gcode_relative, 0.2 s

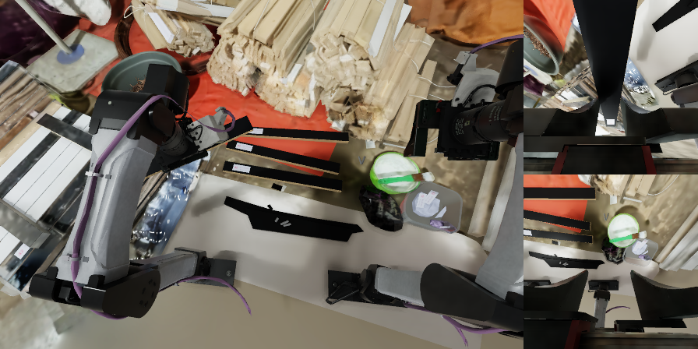R 277 -288 316, 45 -1 -89, -1 -100 0, 87. L 244 288 276, 29 18 -94, -80 -49 -34, 40. Camera 8 20 749, 40 9 -91, 10 -99 -5

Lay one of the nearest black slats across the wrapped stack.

T2 G91 G1 X-5.8 Y56.5 Z4.7 A1.0 B-0.7 C6.0 S0.0
